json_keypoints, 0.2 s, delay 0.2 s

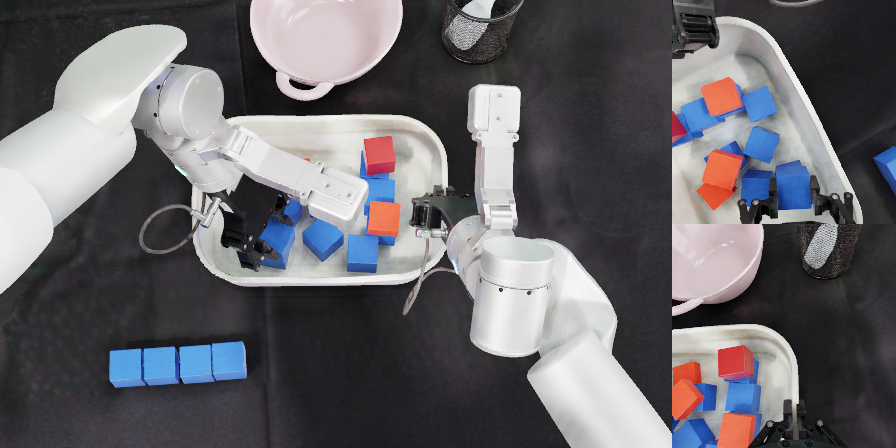R 505 -114 64, 65 8 -76, -4 -99 -14, 4. L 472 63 70, -15 -31 -94, -90 44 0, 29. Camera 91 22 1110, 35 -2 -94, -6 -100 0
{"right": {"points": [426.9, -123.9, 154.9, 505.2, -101.9, 65.8, 504.2, -125.7, 62.3]}, "left": {"points": [490.4, 100.5, 182.6, 450.2, 73.7, 70.0, 494.6, 52.0, 70.1]}}

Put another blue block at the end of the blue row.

{"right": {"points": [427.0, -123.8, 154.9, 505.2, -103.8, 65.6, 504.4, -123.6, 62.7]}, "left": {"points": [490.2, 102.3, 188.4, 463.8, 68.7, 75.8, 481.8, 60.1, 75.9]}}
